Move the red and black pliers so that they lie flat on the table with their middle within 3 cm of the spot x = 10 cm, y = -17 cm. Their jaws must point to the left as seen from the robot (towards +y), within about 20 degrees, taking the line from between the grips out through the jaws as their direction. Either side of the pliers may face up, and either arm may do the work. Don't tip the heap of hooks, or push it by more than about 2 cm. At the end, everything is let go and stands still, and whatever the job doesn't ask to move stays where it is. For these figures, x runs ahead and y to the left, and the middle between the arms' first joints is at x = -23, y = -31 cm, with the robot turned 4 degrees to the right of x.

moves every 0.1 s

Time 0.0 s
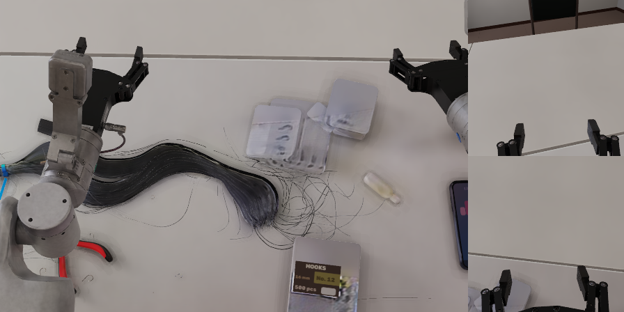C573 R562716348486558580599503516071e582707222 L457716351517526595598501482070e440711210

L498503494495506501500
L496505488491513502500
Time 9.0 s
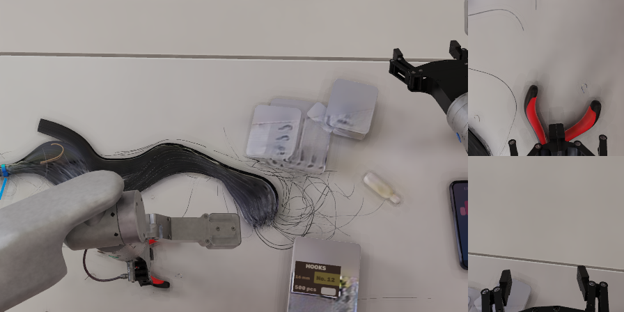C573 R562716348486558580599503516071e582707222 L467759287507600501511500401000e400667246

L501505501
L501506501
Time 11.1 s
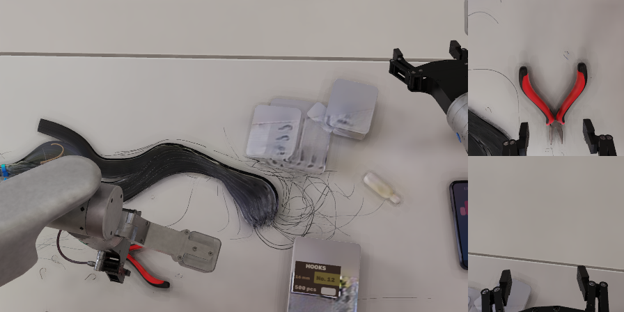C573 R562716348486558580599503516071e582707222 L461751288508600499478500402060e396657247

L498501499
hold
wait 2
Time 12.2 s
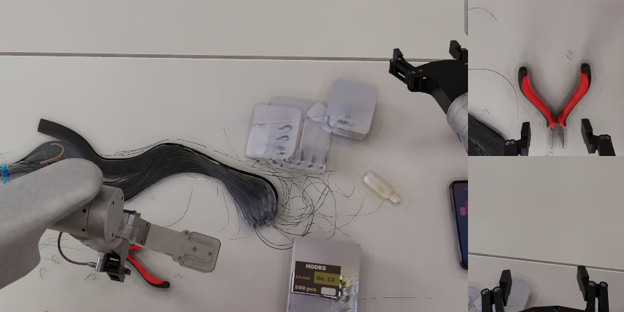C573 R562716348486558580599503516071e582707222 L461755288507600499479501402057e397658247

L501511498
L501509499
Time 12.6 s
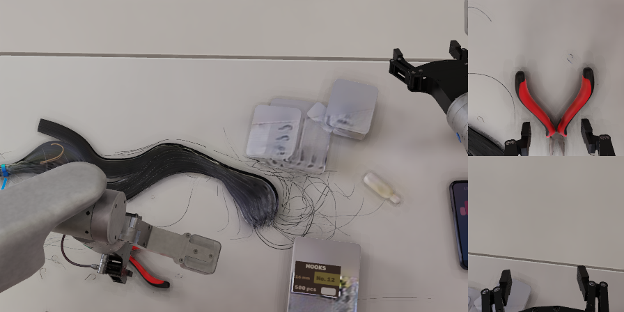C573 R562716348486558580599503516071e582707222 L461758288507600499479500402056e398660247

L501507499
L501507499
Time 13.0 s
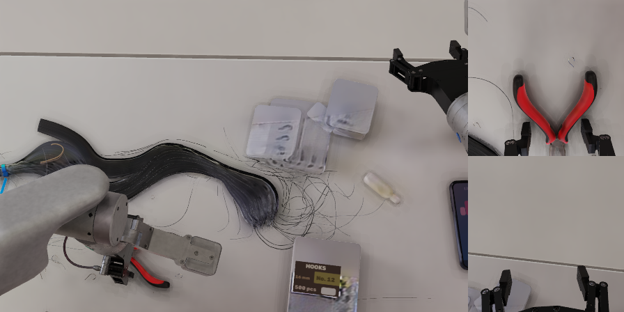C573 R562716348486558580599503516071e582707222 L461761288507600499479500402056e398661247

L500503499500500500460
L500501500500500500460
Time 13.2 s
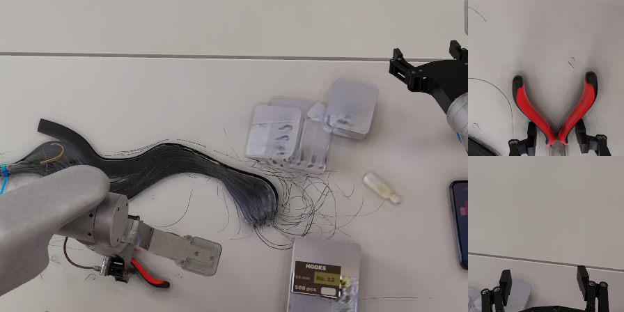C573 R562716348486558580599503516071e582707222 L461761288507600499479500402036e398661247

L501501499500500500460
L501501500500500500472
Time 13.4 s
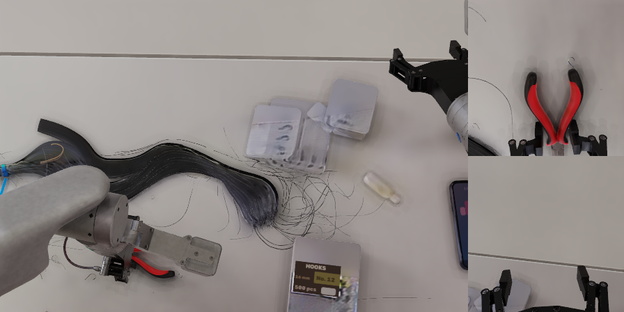C573 R562716348486558580599503516071e582707222 L461761288507600499479500402028e398661247

L501501500500500500472
L501500499500500500472
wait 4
L503495499499496500490
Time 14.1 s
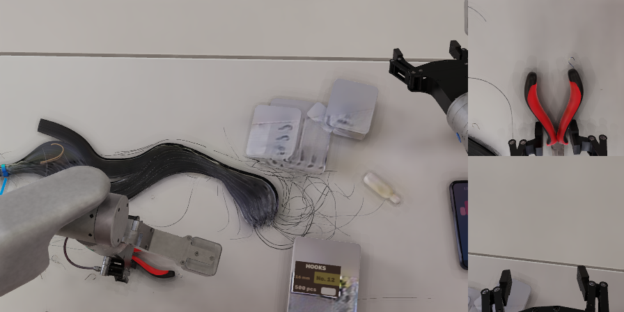C573 R562716348486558580599503516071e582707222 L461761287507600499480500402028e398661247

L506490499499492500490
L509491501500488500490
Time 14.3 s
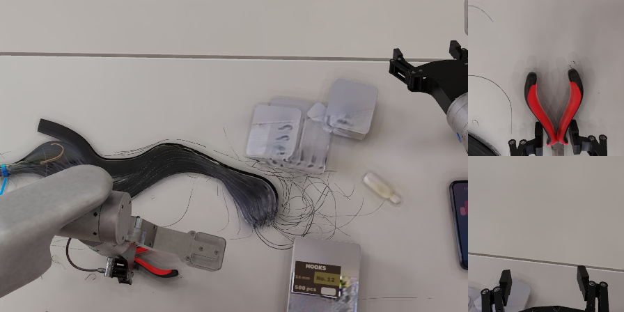C573 R562716348486558580599503516071e582707222 L462759287506600499487499401028e399662247

L510495501501485499490
L507498500501491499490
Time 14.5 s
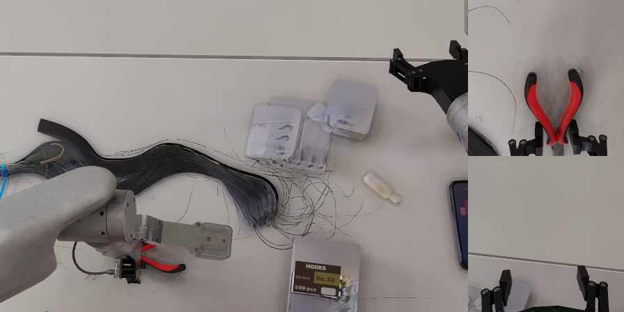C573 R562716348486558580599503516071e582707222 L464759287507600500497500400028e399663247

L505500500500493500490
L506501500500491500490
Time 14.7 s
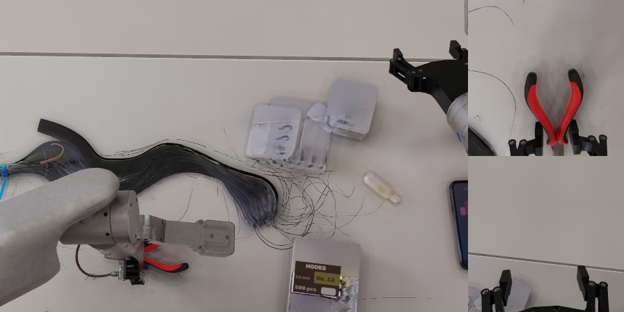C573 R562716348486558580599503516071e582707222 L465759287507600500503500400028e399664247

L508502500500490499490
L505504500500493500490
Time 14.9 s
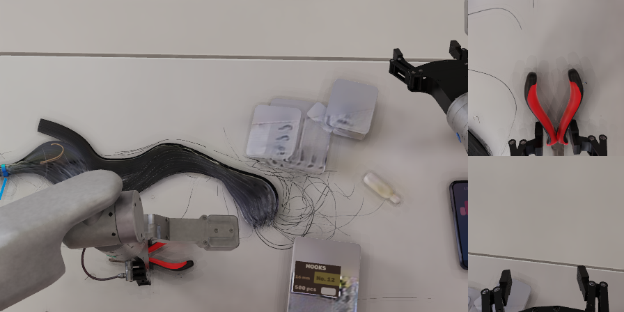C573 R562716348486558580599503516071e582707222 L466759287507600501508500400028e400666247

L503505501500496500490
L501504501
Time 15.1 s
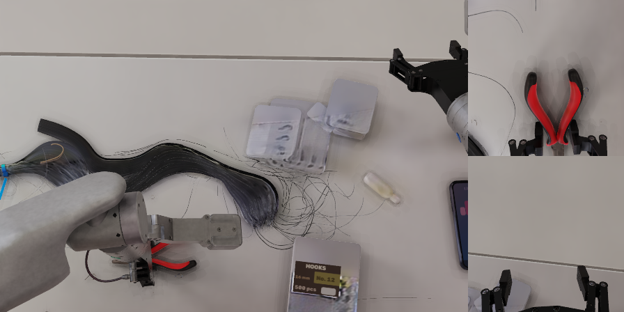C573 R562716348486558580599503516071e582707222 L467761287507600501511500401028e401667247

L500502502
hold
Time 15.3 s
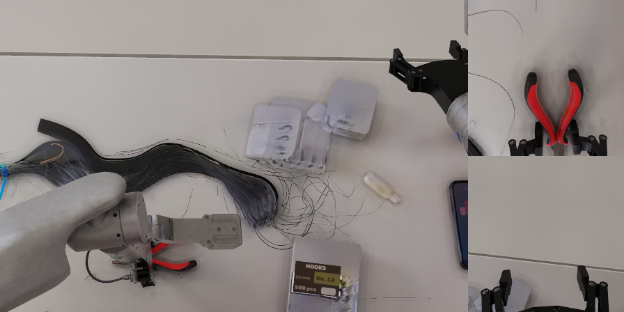C573 R562716348486558580599503516071e582707222 L467761286507600500511500401028e401668247

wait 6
L500499502500499500528
L500499502500499500528
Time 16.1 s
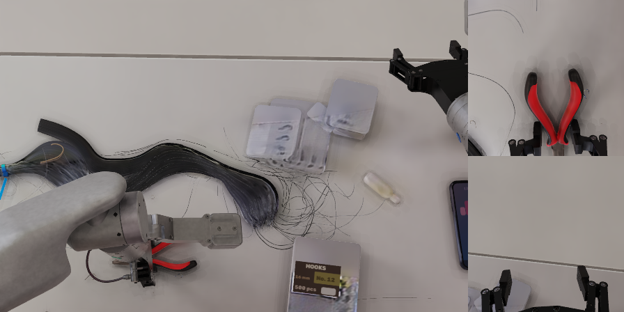C573 R562716348486558580599503516071e582707222 L467761287507600500512500401041e401668247

L499499502501500500523
L499500501500500500506
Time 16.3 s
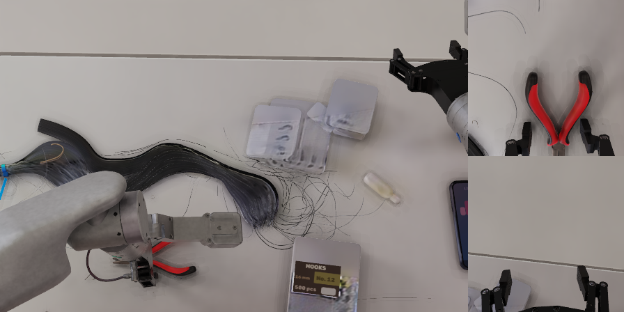C573 R562716348486558580599503516071e582707222 L467761287507600501512500401054e401668247

hold
hold
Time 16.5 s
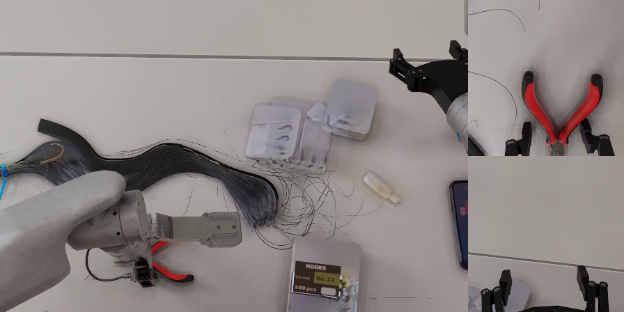C573 R562716348486558580599503516071e582707222 L467761287507600501512500401055e401668247

hold
L500491500
